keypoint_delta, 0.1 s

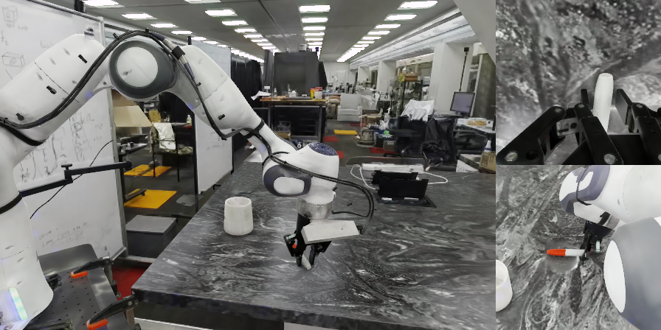R 158 501 803, -5 98 18, -97 0 -23, 35. Camera 514, 0 27 96, 100 0 0

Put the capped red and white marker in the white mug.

R498500499465500492533500508
